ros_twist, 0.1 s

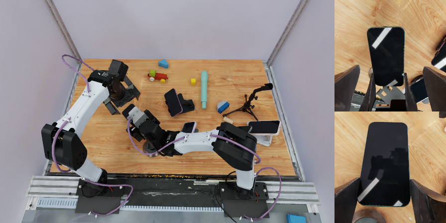R 260 144 116, 73 59 -35, 67 -70 24, 71. L 317 200 183, 37 3 -93, 60 -77 21, 91. Camera -182 2 959, 51 2 -86, 2 -100 -1

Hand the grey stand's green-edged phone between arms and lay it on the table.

right_twist: {linear: {x: 0.001, y: 0.003, z: 0.000}, angular: {x: -0.01, y: -0.01, z: -0.02}}
right_gripper: {position: 0.050}
left_twist: {linear: {x: 0.003, y: -0.004, z: -0.002}, angular: {x: 0.00, y: 0.00, z: 0.00}}
left_gripper: {position: 0.091}
